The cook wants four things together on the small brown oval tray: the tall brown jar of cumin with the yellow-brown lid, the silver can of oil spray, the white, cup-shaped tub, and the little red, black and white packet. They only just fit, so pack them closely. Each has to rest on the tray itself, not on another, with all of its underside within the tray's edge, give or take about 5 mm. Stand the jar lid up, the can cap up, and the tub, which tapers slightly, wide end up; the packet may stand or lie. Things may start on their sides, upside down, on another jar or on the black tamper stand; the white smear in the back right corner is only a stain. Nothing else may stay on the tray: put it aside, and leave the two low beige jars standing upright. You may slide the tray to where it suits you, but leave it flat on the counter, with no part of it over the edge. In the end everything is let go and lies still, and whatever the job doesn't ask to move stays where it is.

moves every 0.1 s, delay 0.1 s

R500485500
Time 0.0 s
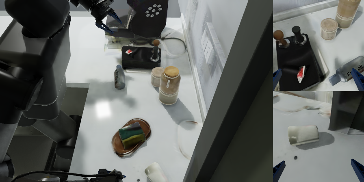C546 R493698321574559531538501407101e384673324 L473667524575558468461500408101e372658525

R500470500
R500462500
R500463500e498475478
R501478500e496480484
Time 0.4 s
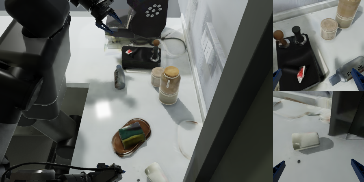C546 R493686321574559531537502407101e385670321 L473667524575558468461500408101e372658525

R499495498
hold
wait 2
R499505501e499500501
R499516505499501502500e496502503
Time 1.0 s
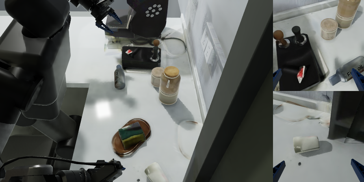C546 R493683321574559531538501407101e384665317 L473667524575558468461500408101e372658525

R498532511498501504500e493505507
R495544520498500505500e489507511
R491553529498500505500e485508514
R487555539498499504500e482508518
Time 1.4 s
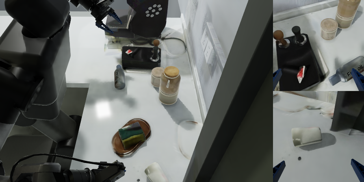C546 R493696326572564527536500407101e381667320 L473667524575558468461500408101e372658525

R483553549498498503500e480508520
R481546558500497501500e479508522
R480536566502495498500e478506524
R479524570503495496500e478505524
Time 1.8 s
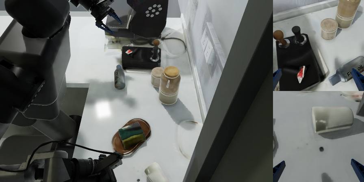C546 R489714342570566526538497407101e374670327 L473667524575558468461500408101e372658525

R480512571504495495500e479503524
R483500569506496494500e481502523
R486491561507497493500e483500521
R489486551507497493500e485499518
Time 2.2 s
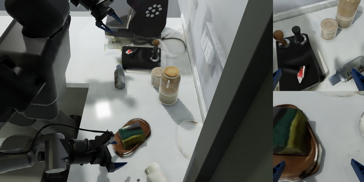C546 R482720372574558534544498410101e366671338 L473667524575558468461500408101e372658525

R492486537505498494500e489499514
R495490522503499496500e493499509
R498495510e497500504
R500498502
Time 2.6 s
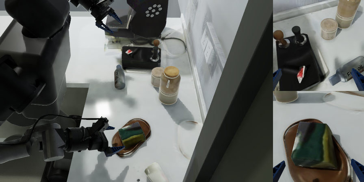C546 R480716385577550539546500411101e362671343 L473667524575558468461500408101e372658525

hold
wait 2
R504502504
R508505508500501500500
R510507510
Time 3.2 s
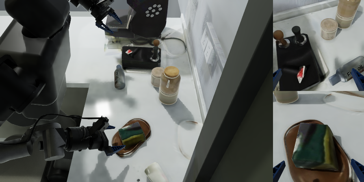C546 R481716386577550539545499411101e363672344 L473667524575558468461500408101e372658525

R509505508
R510505507
R511507507
R511507508
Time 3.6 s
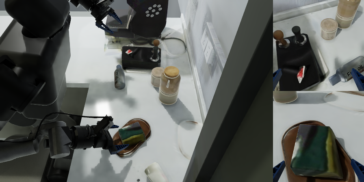C546 R485718389577550539545500411101e366677348 L473667524575558468461500408101e372658525

R509506507
R510506507
R511507507
R512507507
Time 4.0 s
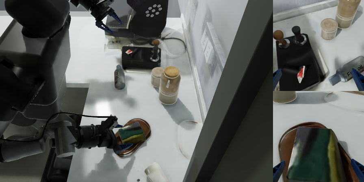C546 R489721391577550539545500411101e370680351 L473667524575558468461500408101e372658525

R510506506
R510506506
R511507507e513506497
R508505505e511504494
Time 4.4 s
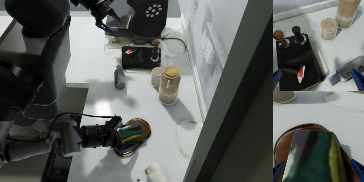C546 R493724393577550538544500410101e374683352 L473667524575558468461500408101e372658525

R506503505
R507505505
R506503504500501500465
R503501502500501500465
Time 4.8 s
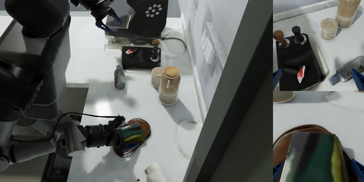C546 R496726395577550538545500410095e377685352 L473667524575558468461500408101e372658525

R500500501501500500478e502500495
R500500500500500500481e502499493
R500501500499499500481
R500500501500499500481
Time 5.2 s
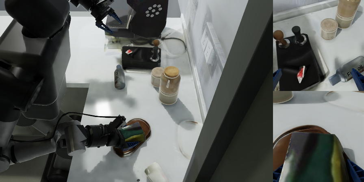C546 R496726395578550538544500410087e378685351 L473667524575558468461500408101e372658525

R500493501
R501486501
R501473500
R501465500
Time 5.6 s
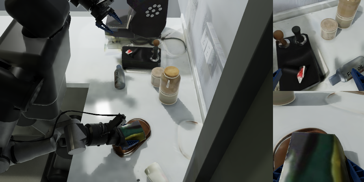C546 R496722395577551539545500411087e378685351 L473667524575558468461500408101e372658525

R502475500
R502491500
hold
hold
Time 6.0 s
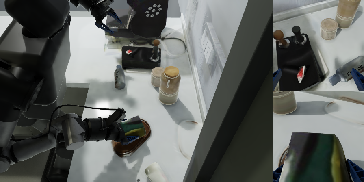C546 R496715395577550539545500411087e379685351 L473667524575558468461500408101e372658525

R497499515500495500490e504501498
R483498550501481499490e515502486
R460500584501464498490e528501472
R436507591500455499490e538498464
R422514574499456501490e541494463
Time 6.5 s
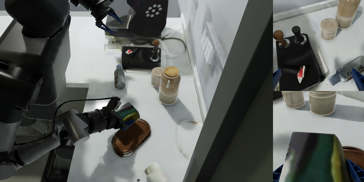C546 R488714415565549559567500426087e384686345 L473667524575558468461500408101e372658525

R425518547497463502490e536491468
R449514522497477501490e524493480
R479507506498491500490e510496491
R496502501
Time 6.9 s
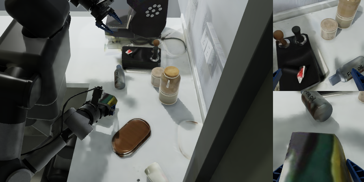C546 R461720438526551582595501469087e397683333 L473667524575558468461500408101e372658525

hold
hold
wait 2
R499505500
R499509500
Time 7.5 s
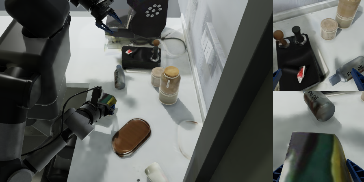C546 R460720438526551582595501470087e398683332 L473667524575558468461500408101e372658525

R499510500
R499510500
R499509500
R499508500
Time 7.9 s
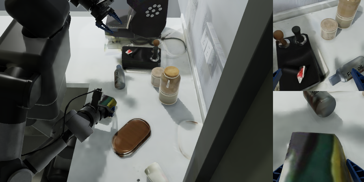C546 R460724438526551582595500470087e398683332 L473667524575558468461500408101e372658525

R500506500
R500505500
R500504500
R500503500
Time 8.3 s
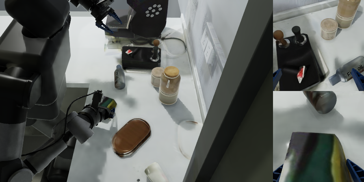C546 R460727438526551582595501470087e398683332 L473667524575558468461500408101e372658525

R500501500500499500515
R500500500500499500515
R500500500500500500512
hold
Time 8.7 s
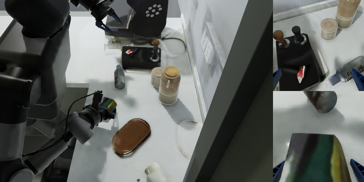C546 R460727438525551582595501470099e398683332 L473667524575558468461500408101e372658525

R499497496
R498494493
R496487485
R493481479
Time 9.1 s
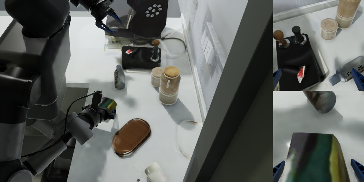C546 R460725436525551582595501470100e398682330 L473667524575558468461500408101e372658525

R495469484
R497460492
R501453503
R503452509
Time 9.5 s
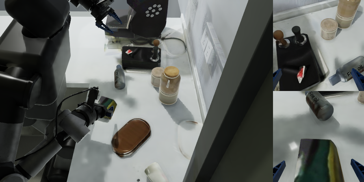C546 R458712431525552582595502470100e397678325 L473667524575558468461500408101e372658525

R504468509
R503487504
hold
hold
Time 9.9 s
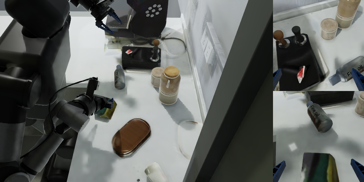C546 R459702433525552582595501470100e400680327 L473667524575558468461500408101e372658525

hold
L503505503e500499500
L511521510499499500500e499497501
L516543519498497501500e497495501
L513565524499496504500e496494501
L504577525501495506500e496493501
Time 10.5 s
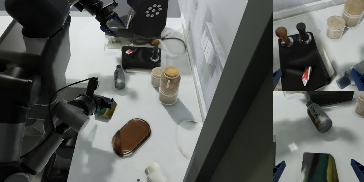C546 R459702433525552582595501470100e400680327 L478675528576557469462500407101e372657526

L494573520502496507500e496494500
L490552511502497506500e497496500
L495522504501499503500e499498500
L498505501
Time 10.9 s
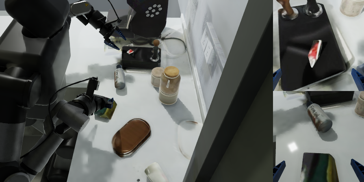C546 R459702433525551582595501470100e400680327 L478702537573564475467500405101e370655526

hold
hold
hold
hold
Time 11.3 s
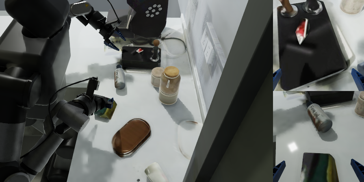C546 R459702433525551582595501470100e400680327 L478703537573564475467500406101e370655526

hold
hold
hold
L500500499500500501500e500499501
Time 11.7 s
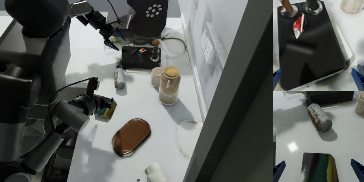C546 R459702433525551582595501470100e400680327 L478703537573564475467500406101e370655526

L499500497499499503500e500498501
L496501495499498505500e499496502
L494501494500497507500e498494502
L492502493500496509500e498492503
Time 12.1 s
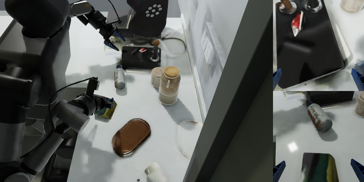C546 R459702433525551582595501470100e400680327 L477703536570568476470497405101e370654526

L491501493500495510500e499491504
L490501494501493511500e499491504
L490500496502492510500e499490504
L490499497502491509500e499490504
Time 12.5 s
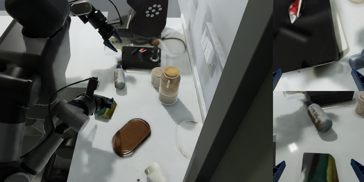C546 R459702433525551582595501470100e400680327 L473704534561577483481493402101e370650528

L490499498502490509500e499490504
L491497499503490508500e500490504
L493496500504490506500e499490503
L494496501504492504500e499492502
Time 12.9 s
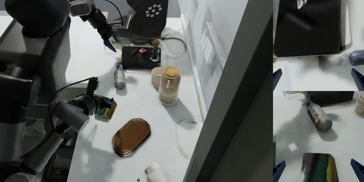C546 R459702433525551582595501470100e400680327 L469703533553585494497495400101e370647530

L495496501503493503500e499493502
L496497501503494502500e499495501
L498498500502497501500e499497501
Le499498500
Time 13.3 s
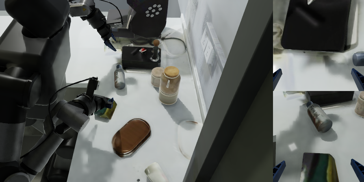C546 R459702433525551582595501470100e400680327 L468701534550586503507499400101e370644530

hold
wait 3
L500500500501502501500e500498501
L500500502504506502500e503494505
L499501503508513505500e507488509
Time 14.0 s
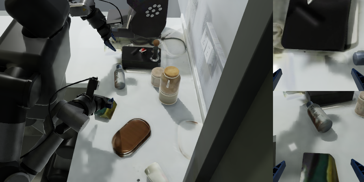C546 R459702433525551582595501470100e400680327 L468701534549587504505501400101e371643531

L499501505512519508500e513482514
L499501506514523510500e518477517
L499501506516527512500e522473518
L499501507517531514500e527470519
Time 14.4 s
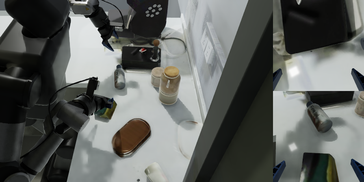C546 R459702433525551582595501470100e400680327 L468701536541591507474519405101e377635537

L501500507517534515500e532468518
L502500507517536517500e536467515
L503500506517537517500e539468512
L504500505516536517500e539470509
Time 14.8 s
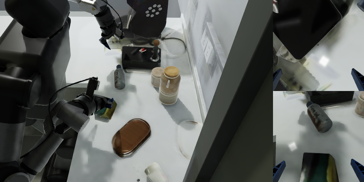C546 R459702433525551582595501470100e400680327 L469701539527595514426530439101e391622543

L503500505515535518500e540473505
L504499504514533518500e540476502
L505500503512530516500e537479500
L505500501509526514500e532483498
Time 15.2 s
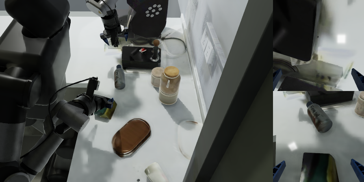C546 R459702433525551582595501470100e400680327 L471700540514596526402517491101e406611544

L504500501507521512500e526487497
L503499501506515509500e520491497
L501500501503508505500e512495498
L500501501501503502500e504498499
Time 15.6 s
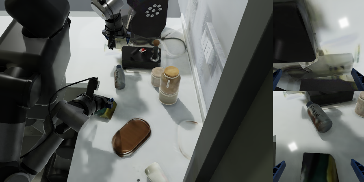C546 R459702433525551582595501470100e400680327 L473700540508594533402501520101e416606543

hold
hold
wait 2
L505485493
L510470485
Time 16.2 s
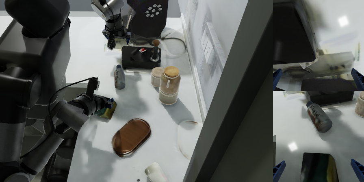C546 R459702433525551582595501470100e400680327 L473699540507594533402500521101e418605543

L517462481
L516462481
L510477489
L505492496
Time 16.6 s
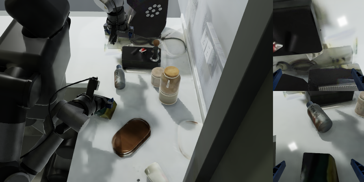C546 R459702433525551582595501470100e400680327 L477686534507594533402500521101e420603542

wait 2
L500499501500499500500e500500500
L502499503499496499500e499501500
L504498507497491497500e496503501
L507498511496487494500e494505502
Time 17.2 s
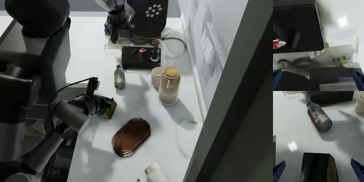C546 R459702433525551582595501470100e400680327 L478685534507594533401501517101e420603542

L508498514495483493500e492507503
L509499515493481492500e493510504
L511500515492479491500e493513504
L512503514490477491500e495515505
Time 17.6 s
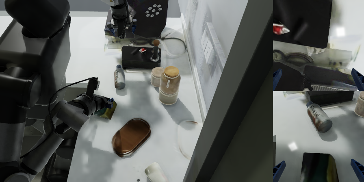C546 R459702433525551582595501470100e400680327 L482684540509596526401511491101e418606543

L515505512489477492500e498517504
L516508510488476492500e501519504
L518510506487477492500e503520504
L519512503487478493500e506520503
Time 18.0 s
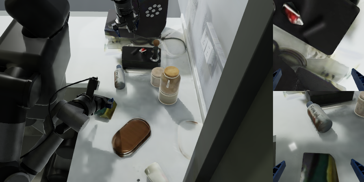C546 R459702433525551582595501470100e400680327 L487687544512598516410517460101e417612544

L522513500487480494500e511520502
L524514496487482496500e515519501
L524514493488483497500e517517499
L525512491489485497500e518515498
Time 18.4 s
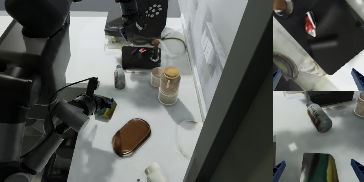C546 R459702433525551582595501470100e400680327 L496693544516599500430511429101e422621545

L524510491491487498500e518513497
L523508491493489499500e519510496
L521506490494491499500e517507496
L517504491495493499500e514505496
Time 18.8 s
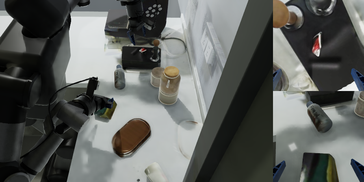C546 R459702433525551582595501470100e400680327 L504697541518598492444504417101e429625544

L513503493497496499500e510503497
L508502496498498500500e507502498
L504501497e503501499
L501500498
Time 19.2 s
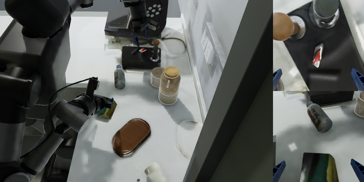C546 R459702433525551582595501470100e400680327 L509698539519597489450500413101e433626542

hold
hold
hold
L500506499500500500460
L501512499500499500460
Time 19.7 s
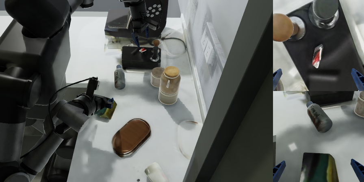C546 R459702433525551582595501470100e400680327 L509698539519597489450500413101e433626542

L500516498500499500460
L499515498500500500474
L500514498500500500486e502500499
L501515498e504500499
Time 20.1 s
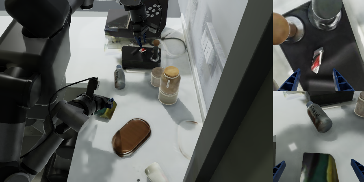C546 R459702433525551582595501470100e400680327 L509703538520597489451500413046e433628542

L502514499
L503512499
L503513498
L504514499
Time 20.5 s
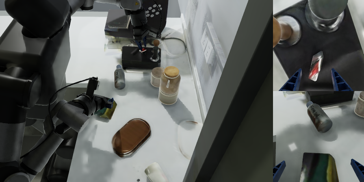C546 R459702433525551582595501470100e400680327 L510709538520597489452500413043e434630542

L502511499
L502509499
L503510499
L502507499500500500460
